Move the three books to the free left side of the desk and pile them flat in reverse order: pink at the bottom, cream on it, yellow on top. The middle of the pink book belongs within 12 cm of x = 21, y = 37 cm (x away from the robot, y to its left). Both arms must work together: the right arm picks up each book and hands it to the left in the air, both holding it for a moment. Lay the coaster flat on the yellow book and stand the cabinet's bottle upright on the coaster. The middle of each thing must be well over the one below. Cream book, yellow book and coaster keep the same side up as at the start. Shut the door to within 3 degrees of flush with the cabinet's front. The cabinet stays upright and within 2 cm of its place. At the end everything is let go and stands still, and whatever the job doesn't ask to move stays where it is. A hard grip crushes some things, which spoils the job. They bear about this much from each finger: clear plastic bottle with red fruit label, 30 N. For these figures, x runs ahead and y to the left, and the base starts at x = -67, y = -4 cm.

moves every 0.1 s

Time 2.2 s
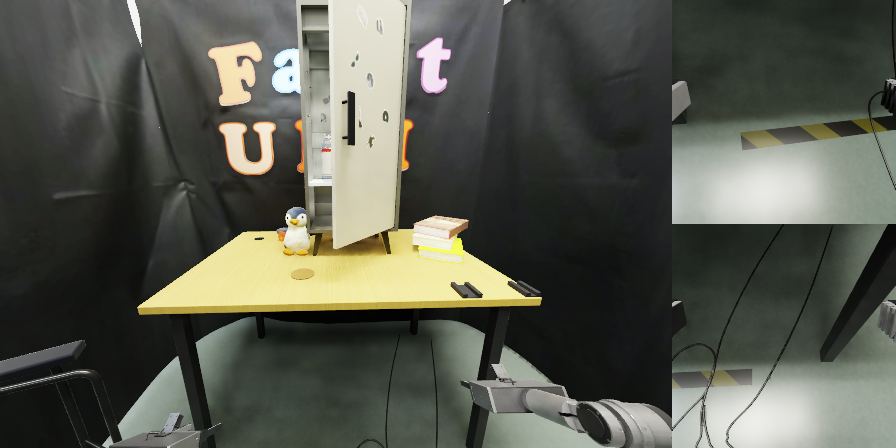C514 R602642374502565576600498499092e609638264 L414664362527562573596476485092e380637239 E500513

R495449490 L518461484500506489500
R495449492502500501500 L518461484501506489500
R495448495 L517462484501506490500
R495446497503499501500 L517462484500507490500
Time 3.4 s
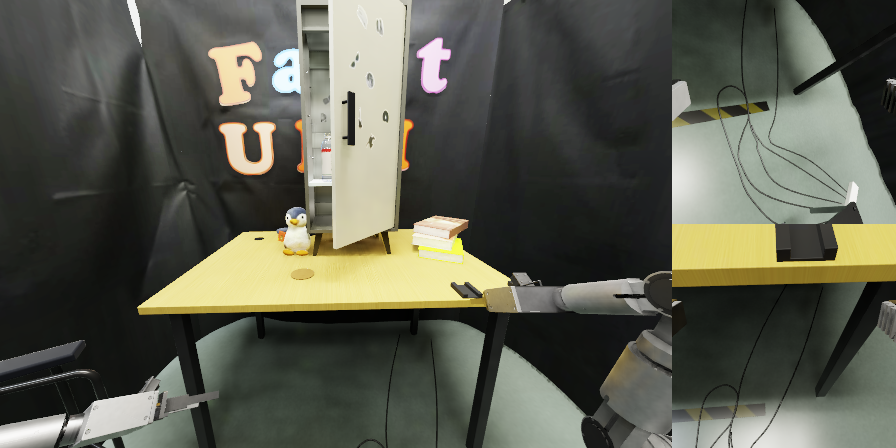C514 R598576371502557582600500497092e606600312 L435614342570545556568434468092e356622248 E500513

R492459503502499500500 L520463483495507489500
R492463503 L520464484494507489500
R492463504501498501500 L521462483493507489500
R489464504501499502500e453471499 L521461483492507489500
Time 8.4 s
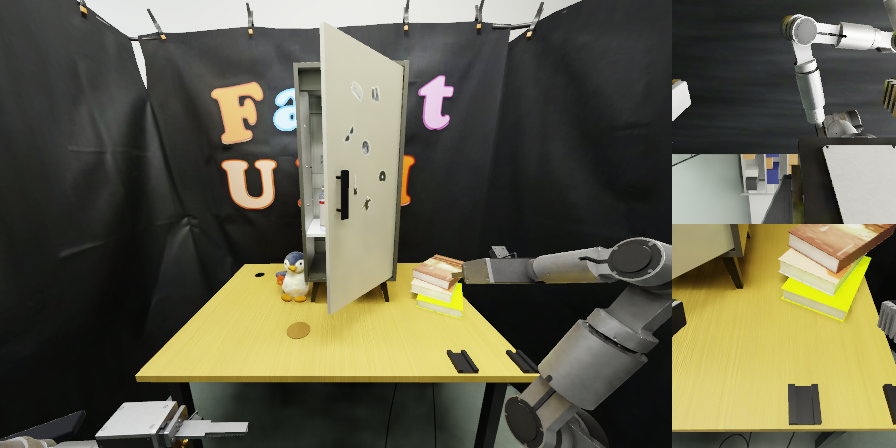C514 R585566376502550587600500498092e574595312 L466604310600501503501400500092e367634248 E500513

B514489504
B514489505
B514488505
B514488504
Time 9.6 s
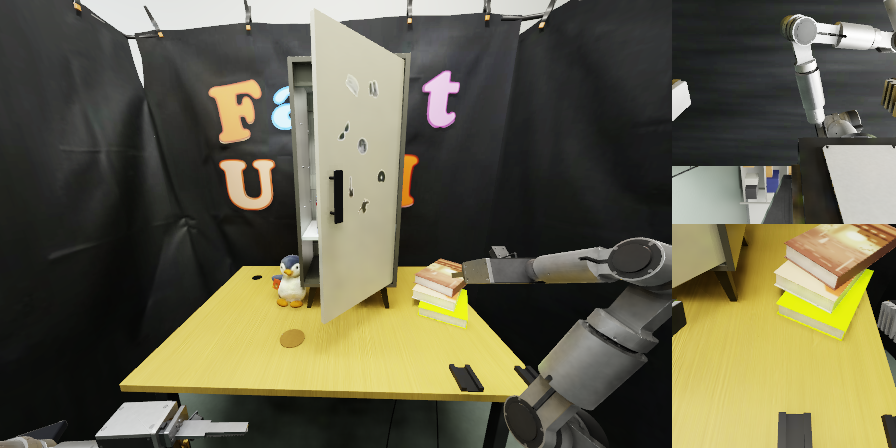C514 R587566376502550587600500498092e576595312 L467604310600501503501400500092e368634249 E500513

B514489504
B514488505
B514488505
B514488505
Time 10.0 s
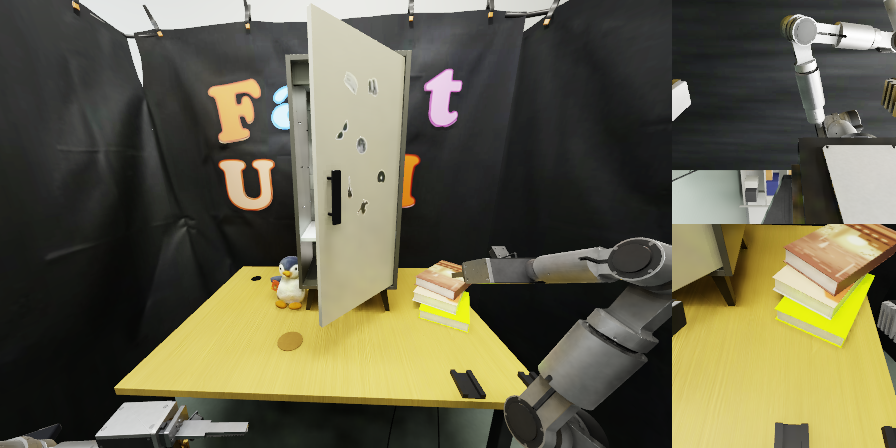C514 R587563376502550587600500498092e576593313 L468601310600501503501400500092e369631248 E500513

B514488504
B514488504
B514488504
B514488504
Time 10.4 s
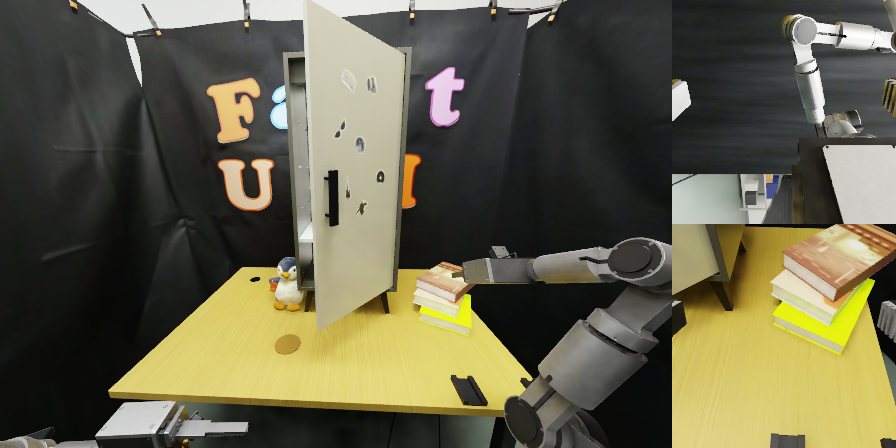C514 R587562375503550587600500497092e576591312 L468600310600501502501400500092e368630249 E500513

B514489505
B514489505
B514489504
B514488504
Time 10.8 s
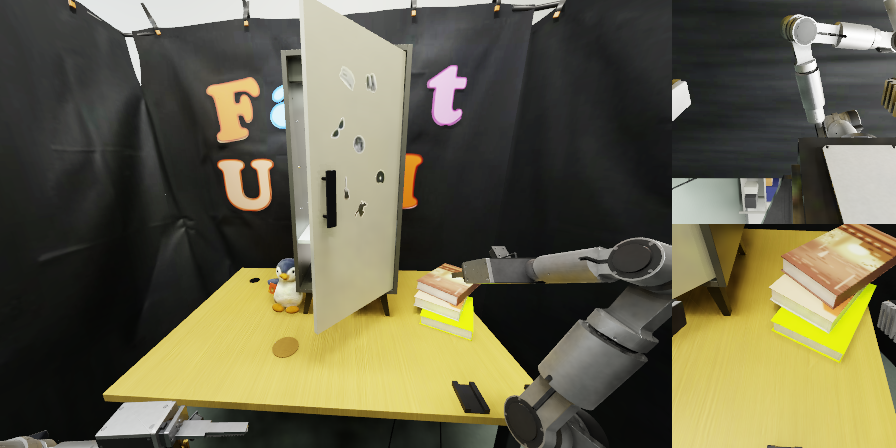C514 R586569374501550587600500499092e576598311 L468607307600501504501400500092e369637245 E500513

B514488504
B514488504
B514488505
B514488505
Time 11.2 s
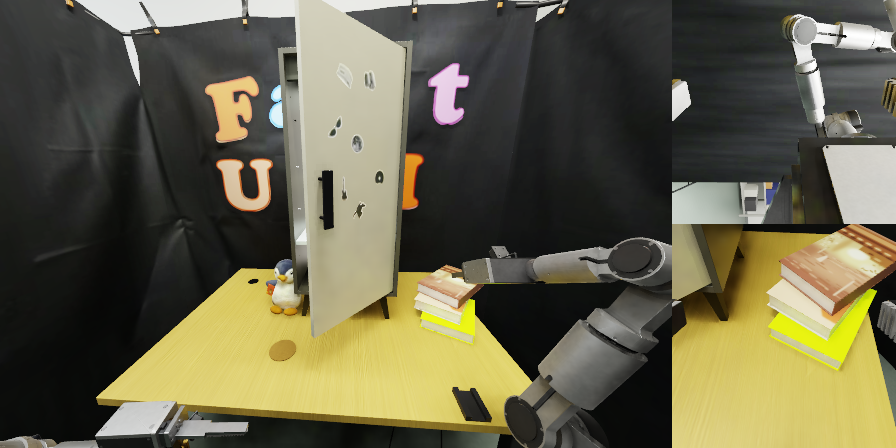C513 R584564379501550587600500499092e574593315 L465602312600501504501400500092e367632249 E500513

B514488504
B514488504
B514488504
B514488504
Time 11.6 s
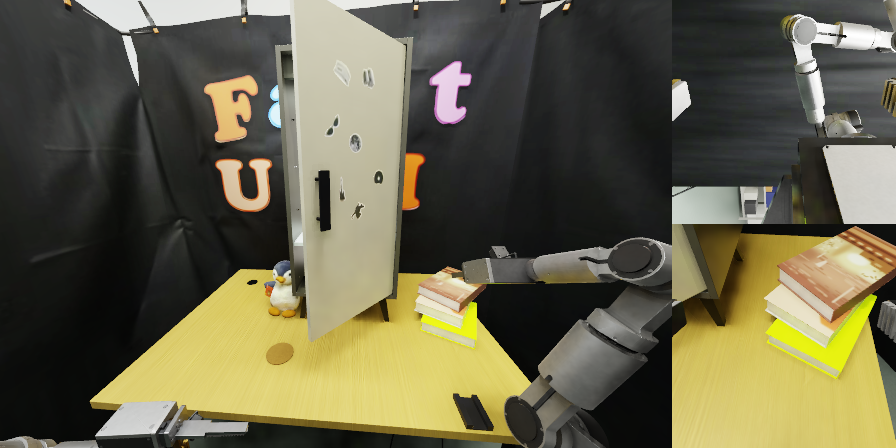C514 R585568377501550587600500498092e575597313 L466605310600501504501400500092e368636248 E500513

B514488505
B514489505
B514489504
B514489504
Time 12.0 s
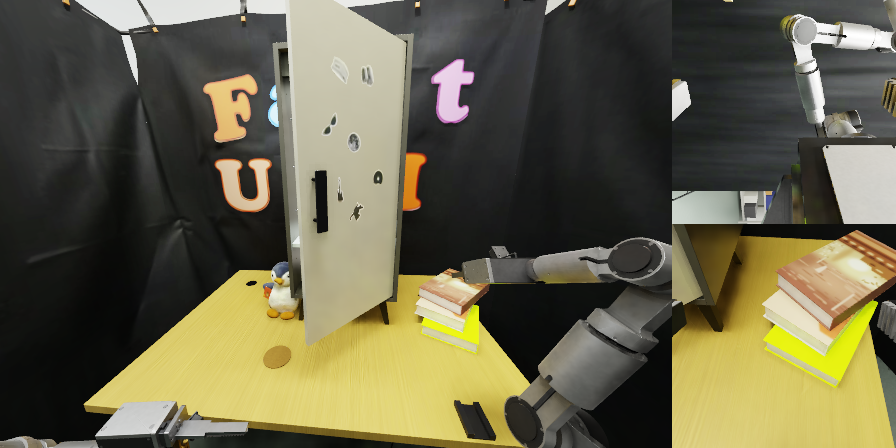C514 R585569376501550587600500499092e575598313 L467607309600501504501400500092e368637247 E500513

B514488504
B514488504
B514488504
B514488505
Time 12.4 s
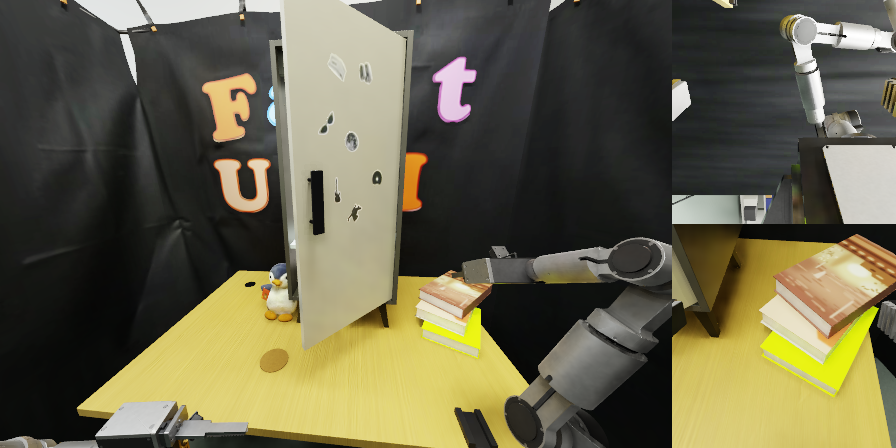C514 R586565370502550587600500498092e576594307 L467602304600501503501400500092e368633243 E500513

B514488505
B514488505
B514488504
B514488504
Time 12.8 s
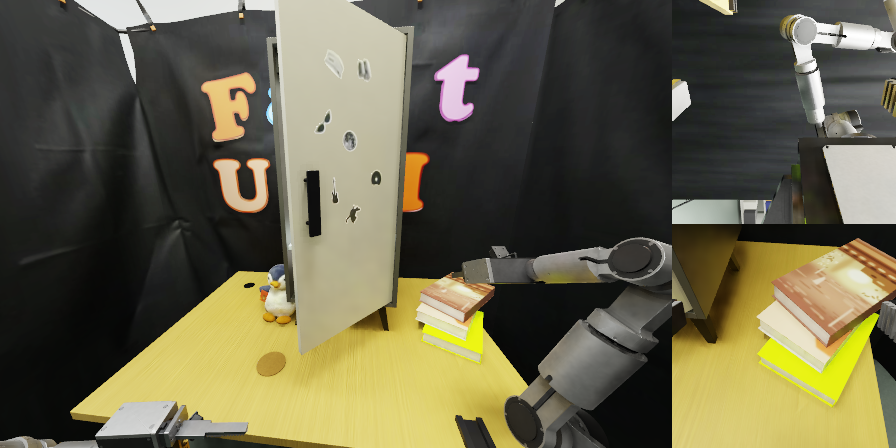C513 R586561380502550587600500498092e575590317 L467599315600501503501400500092e367629253 E500513

B514488504
B514488504
B514488505
B514488504
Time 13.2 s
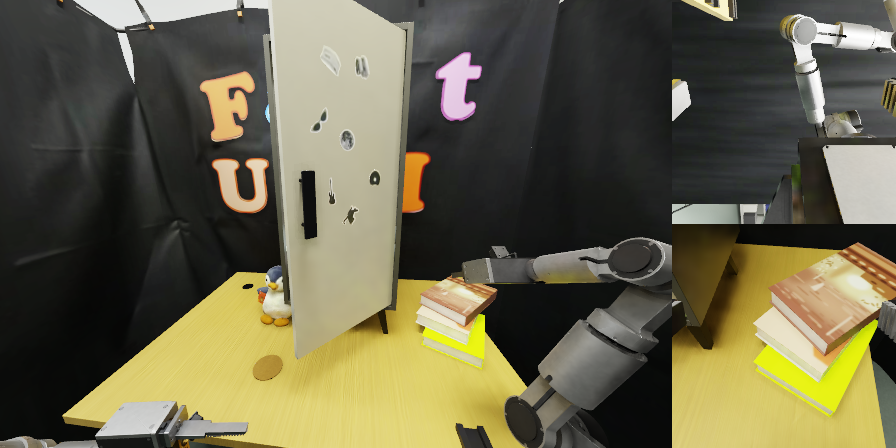C514 R586564380501550587600500499092e576593316 L468602313600501504501400500092e369632251 E500513

B514489504
B514489505
B514489504
B514488504
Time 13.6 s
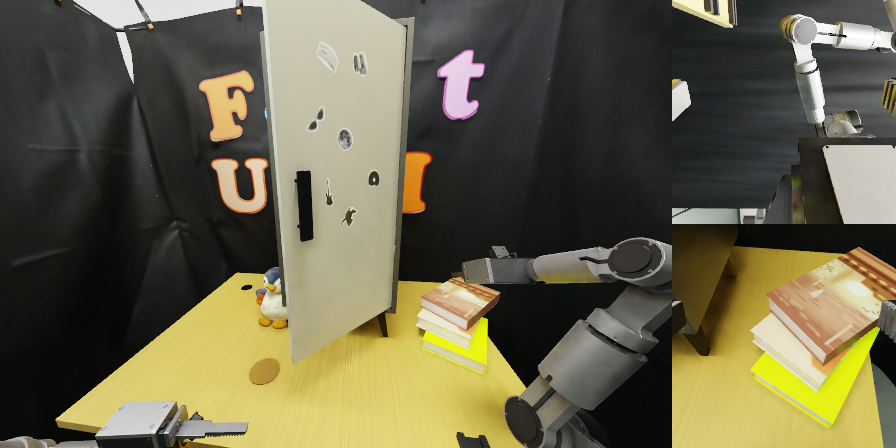C514 R586566375502550587600500498092e575595312 L466604309600501503501400500092e367634248 E500513

B514488504
B514488505
B514488505
B514488504
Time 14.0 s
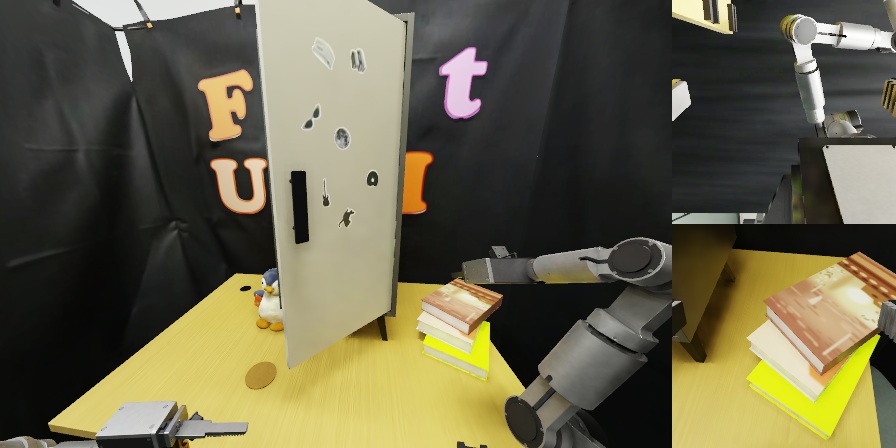C514 R584563373501550587600500499092e574592310 L465601307600501504501400500092e367631244 E500513

B510491503
B506494502
hold
hold
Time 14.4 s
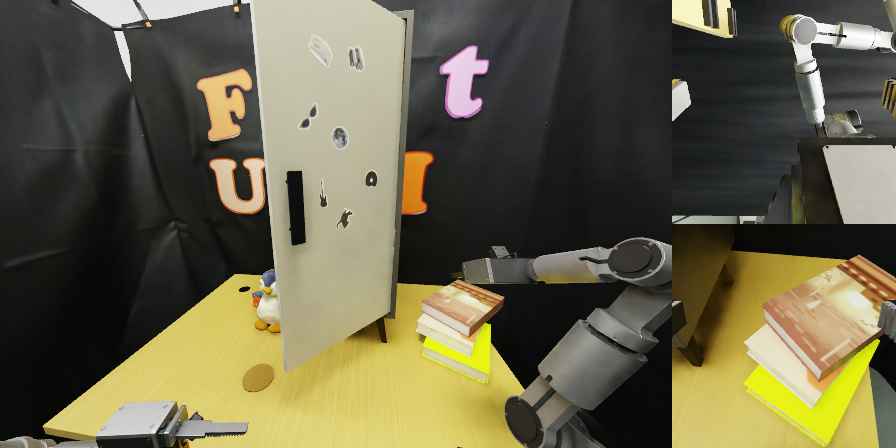C514 R584566375501550587600500499092e574595312 L466604309600501504501400500092e367634246 E500516

hold
hold
E490643
E490643
E496599
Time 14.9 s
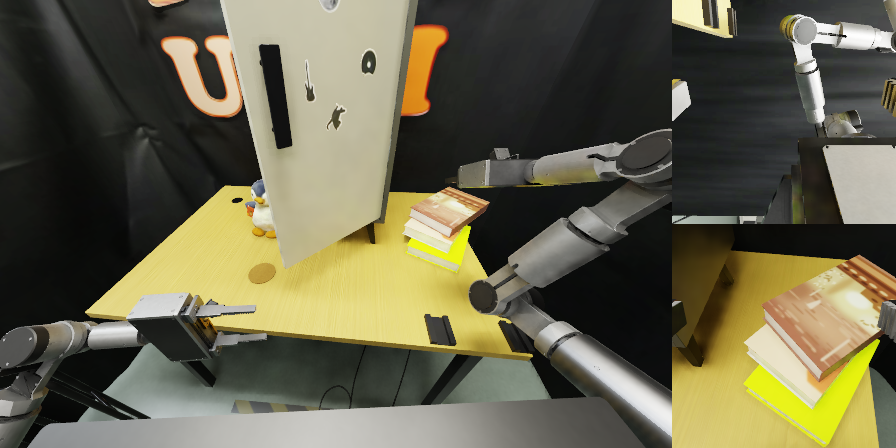C538 R581563374498550587600500502092e573592310 L464601303600501508501400500092e368631237 E498537

E500528
hold
hold
R500502506500503504500
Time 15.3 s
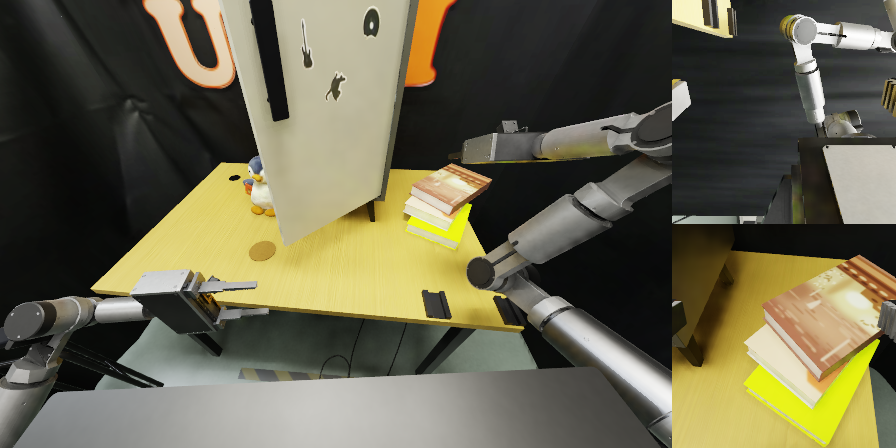C542 R577559375498550587600501502092e569588311 L461597304600501507501400500092e365627238 E498542

R501504511500505509500
R501505512500506510500
R500504509500504506500
R500504509500504506500
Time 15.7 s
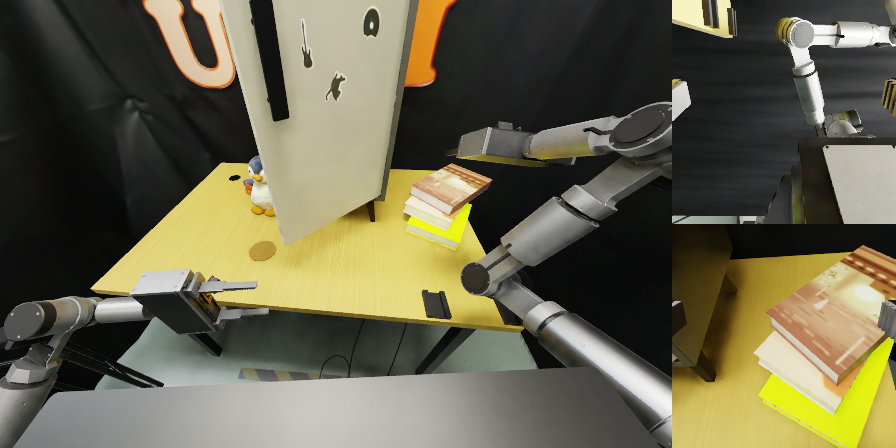C542 R577561380498549587599513494092e567590309 L461597304600501507501400500092e365627238 E498542

R501505511500505509500
R501506512500506510500
R500504509500504507500
R500505509500504506500
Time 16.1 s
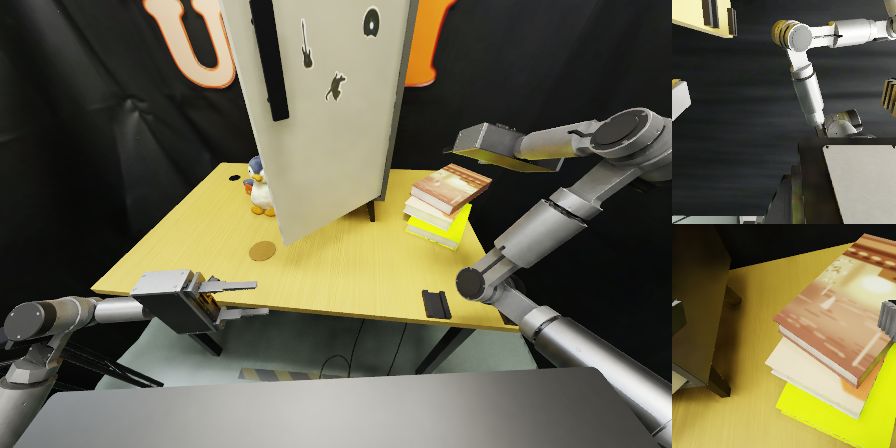C542 R578563384499549587596525487092e564592307 L461597304600501507501400500092e365627238 E498542

R501505511500505508500
R501506512500506509500
R500504509500504507500e502503499
R500504509500504507500e504503499
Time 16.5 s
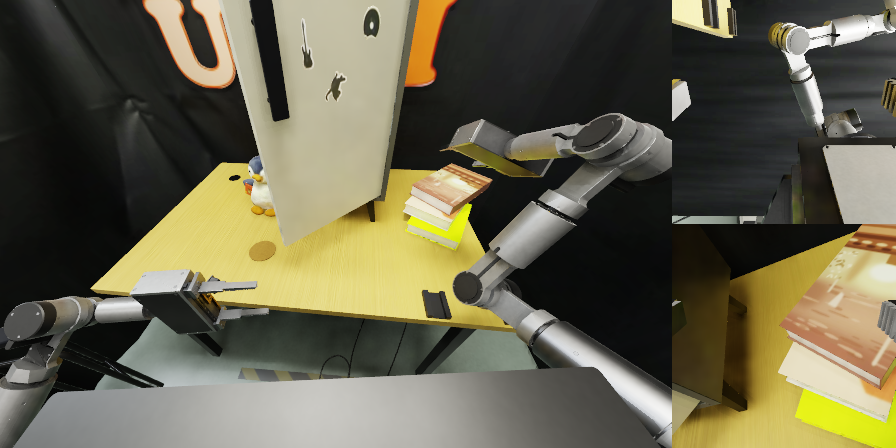C542 R578566389499549587591537480092e563593306 L461597304600501507501400500092e365627238 E498542

R502505511500506509500
R501506513500506509500
R500504509500504507500
R500504509500504507500
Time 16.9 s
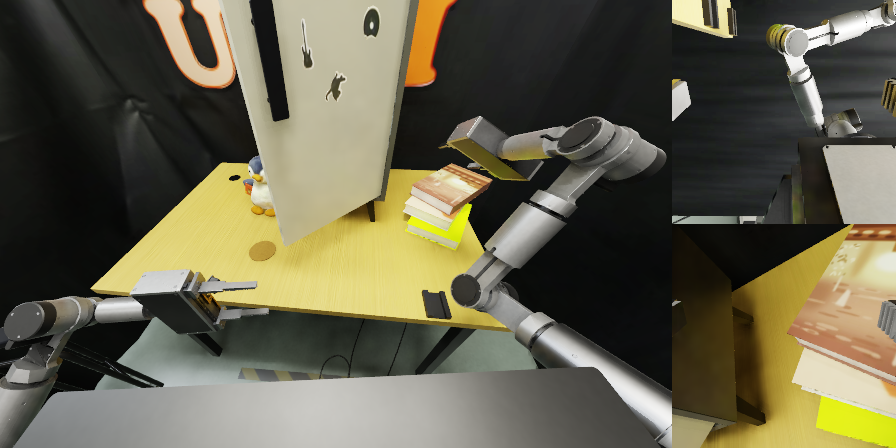C542 R578568393500549587584548474092e562594305 L461597304600501507501400500092e365627238 E498542

R501505512500505509500
R501506512500505509500e502502500
R501504508500504506500e504502500
R501504509500504506500
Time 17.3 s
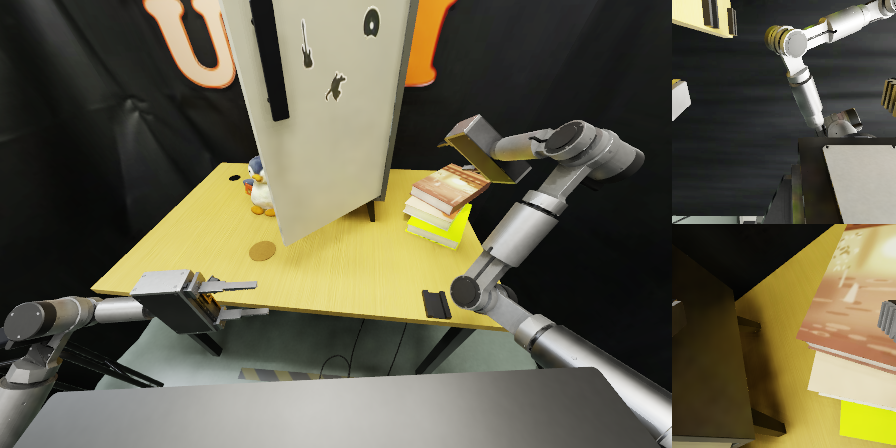C542 R579570398500549587575557468092e561595305 L461597304600501507501400500092e365627238 E498542

R501505512500505509500
R501506512500506510500
R500504509500504507500
R500504509500504506500e504500501
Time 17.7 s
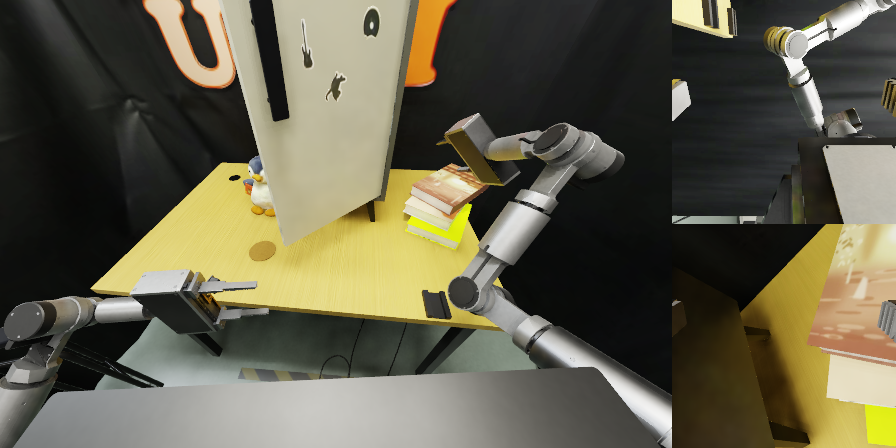C542 R579572402500549587565566463092e560594304 L461597304600501507501400500092e365627238 E498542

R501505511500506508500e505501502
R501505512499506509500
R501503509500504507500
R501503509500504507500
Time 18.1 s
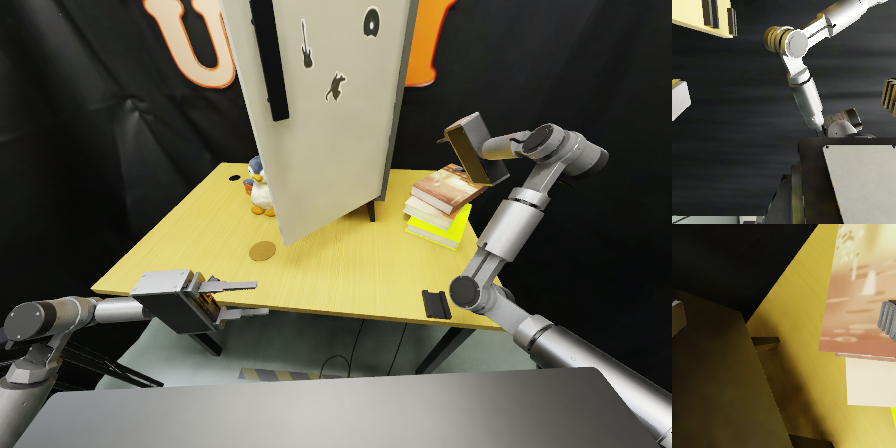C542 R580574406502549587555572459092e561594304 L461597304600501507501400500092e365627238 E498542

R501505511500505509500
R500506512500505509500
R500504509500504506500e506501502
R501503509500504507500e508502502
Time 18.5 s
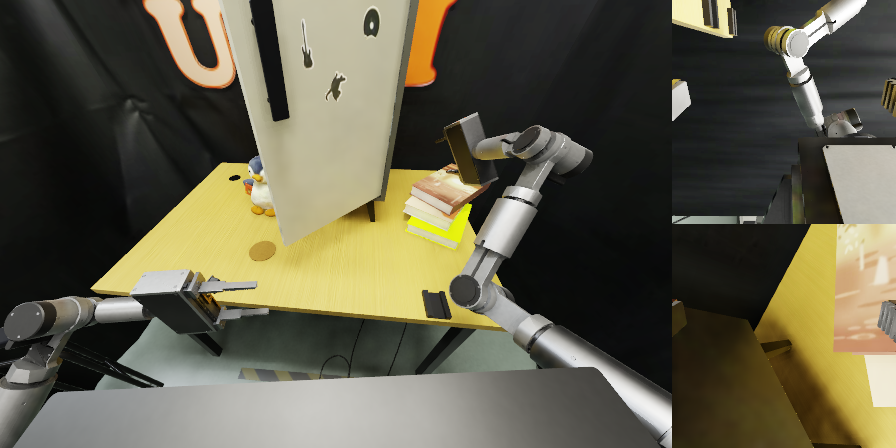C542 R580577411501549587541579455092e561594305 L461597304600501507501400500092e365627238 E498542

R502505511500505509500
R501505512500506509500
R500503509500504506500
R500504509500504506500
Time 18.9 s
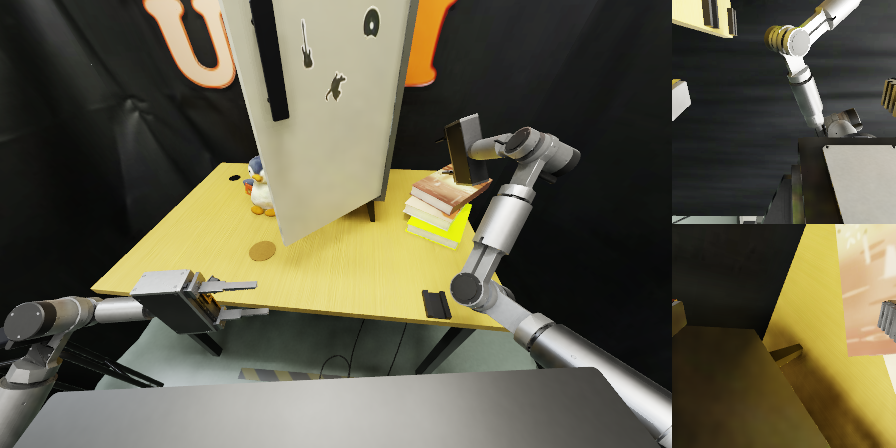C542 R580579416502549587528583452092e561593305 L461597304600501507501400500092e365627238 E498542

R501505511500506509500
R501505512500506510500e507499503
R501503509500504507500e510501503
R502504509500504506500
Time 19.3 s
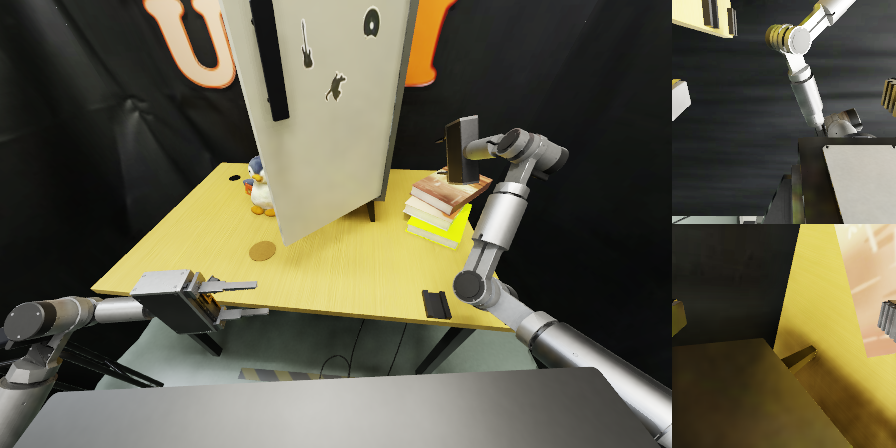C542 R580581420503550587513586450092e563593306 L461597304600501507501400500092e365627238 E498542

R501505512500505508500
R501505513500505509500
R500503508500504507500
R500504509500505507500
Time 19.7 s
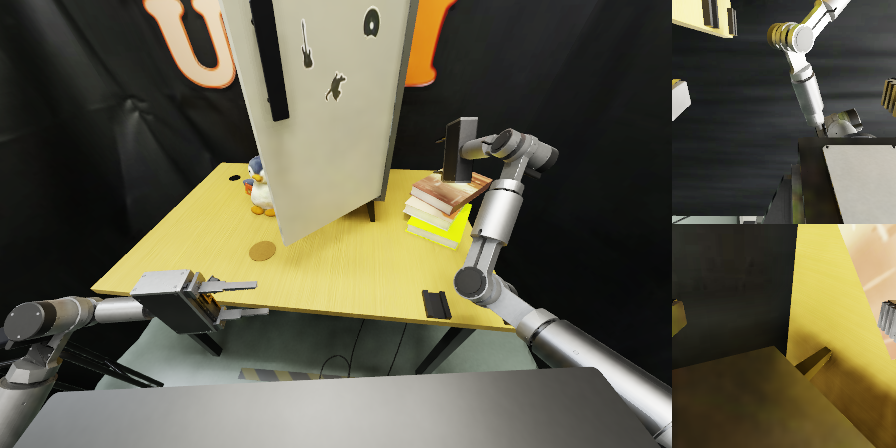C542 R581583425503550586499587450092e563591307 L461597304600501507501400500092e365627238 E498542

R501505512500505509500e508499503
R501505512500505509500e510499504
R502503508500504506500
R501503509500504506500
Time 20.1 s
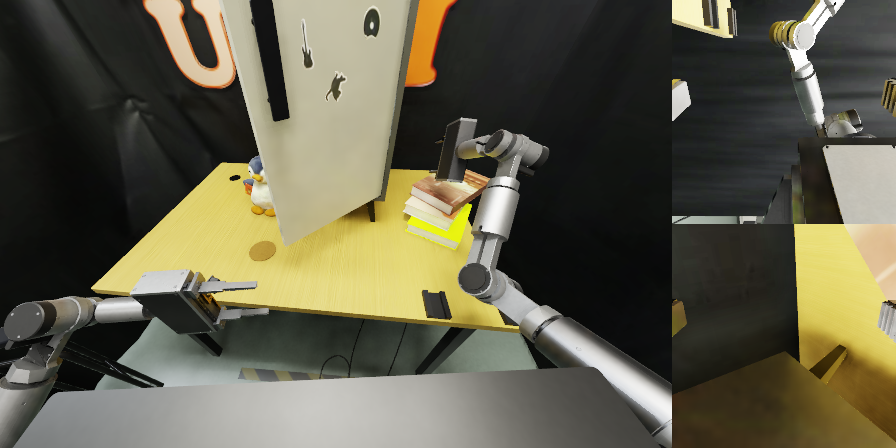C542 R581586429503550586485586450092e565590309 L461597304600501507501400500092e365627238 E498542

R501505512500506509500
R501505512500506509500
R501503509500504506500
R501503509500504507500e509499504
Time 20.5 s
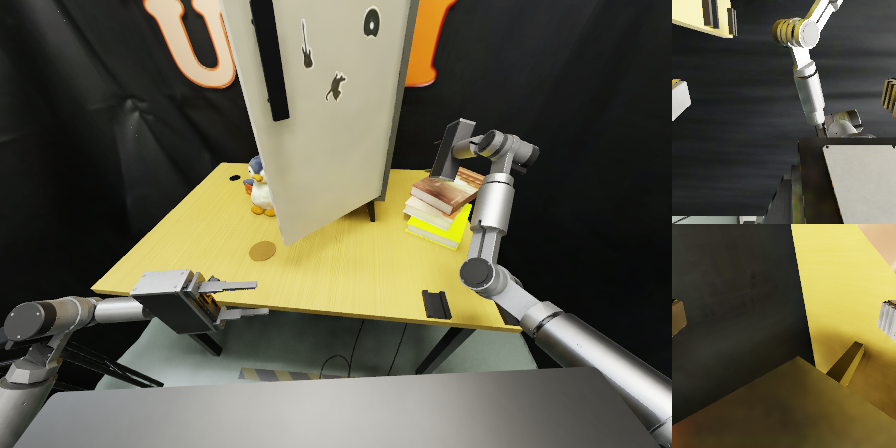C542 R581588434503551586471583452092e566588310 L461597304600501507501400500092e365627238 E498542

R501505511500505509500e511498504
R502505512500506509500
R501503509500504507500
R501503509500504506500
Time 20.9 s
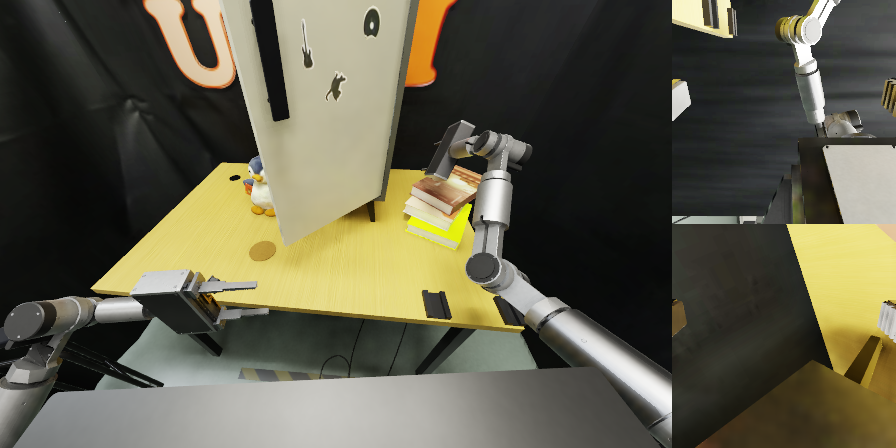C542 R581590438503551586458578455092e569586311 L461597304600501507501400500092e365627238 E498542

R501505512500506508500
R503506513500506509500
R501503509500504507500e513495502 Le501494498
R501505506500503504500e513502502
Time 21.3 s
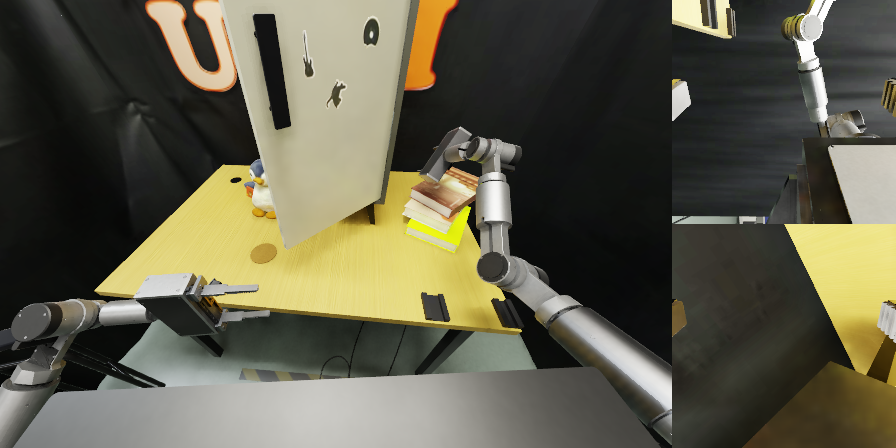C542 R581594442503551586446573458092e575586312 L461598302600500508500400500092e365626235 E498542

R503510506500503504500 L500502500
R501511507500503505500 L500503500
R501509505500502504500 L500502500
R501510502
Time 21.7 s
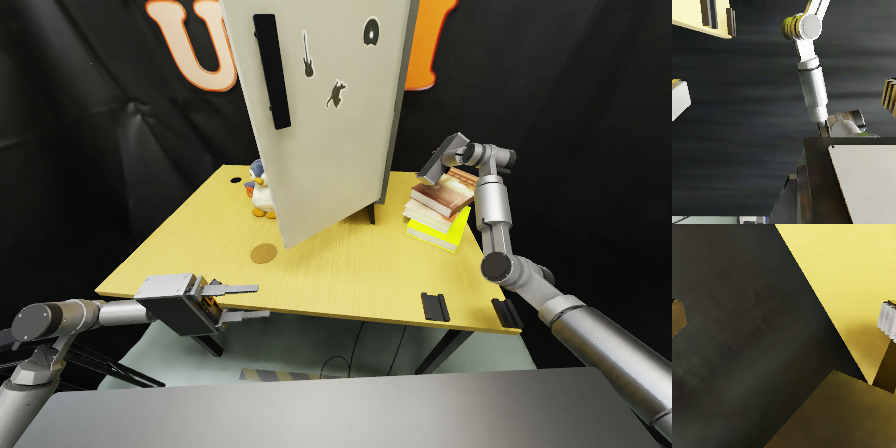C542 R581598444503551586441570460092e577586312 L461598302600500508500400500092e365626235 E498542

R500512501
R499513500
R500514500
R500513500
